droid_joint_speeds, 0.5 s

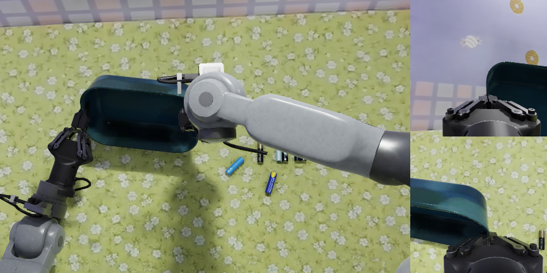R joints 18 57 -69 90 149 -22 62, 531 -56 141, 23 11 -97, 1 -99 -11, 4. L joints 58 -64 -6 -72 -32 -34 10, 586 167 161, 91 -36 20, -39 -92 9, 4. Camera 150 -45 1223, 31 -2 -95, -7 -100 0

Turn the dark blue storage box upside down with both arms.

[-0.30, 0.04, -0.38, 0.38, -1.40, 1.01, 0.14, 1.00, 0.00, -0.01, -0.06, -0.06, 0.32, 0.33, -0.13, 0.98]
